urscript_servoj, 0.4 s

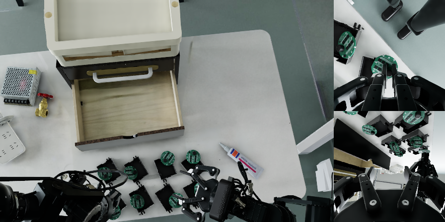R joints 46 -49 -7 111 -133 -4 -10, 287 -72 146, 42 72 -55, -90 42 -14, 61. L joints -84 11 38 -95 -34 20 23, 235 133 36, -7 -8 -99, -75 66 0, 11. Camera 193 -29 1048, 32 -3 -95, -10 -100 0
servoj([0.7982, -0.8500, -0.1146, 1.9334, -2.3272, -0.0785, -0.1765]) # right
rq_move(77) # right
servoj([-1.4611, 0.1984, 0.6682, -1.6611, -0.5872, 0.3482, 0.4008]) # left
rq_move(223) # left

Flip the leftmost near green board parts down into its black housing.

servoj([0.8106, -0.8099, -0.1152, 1.9448, -2.3365, -0.0617, -0.1853]) # right
rq_move(74) # right
servoj([-1.4714, 0.2078, 0.6677, -1.6787, -0.5897, 0.3546, 0.3991]) # left
rq_move(248) # left
